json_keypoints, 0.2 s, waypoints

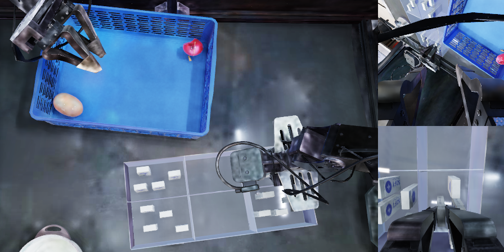R 84 -184 58, -2 14 -99, 99 13 0, 8. L 235 114 217, -41 -71 -58, 81 0 -58, 39. Camera 1 0 729, 24 -4 -97, -1 -100 4
{"right": {"points": [86.2, -201.4, 177.0, 70.7, -185.7, 58.2, 98.0, -182.3, 58.3]}, "left": {"points": [283.9, 198.5, 286.1, 258.9, 113.7, 199.7, 210.9, 113.4, 234.0]}}

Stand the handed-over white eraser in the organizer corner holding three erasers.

{"right": {"points": [86.4, -200.1, 177.3, 65.8, -186.2, 58.4, 103.1, -181.5, 58.4]}, "left": {"points": [284.0, 198.5, 285.9, 259.2, 113.7, 199.4, 210.6, 113.4, 234.2]}}
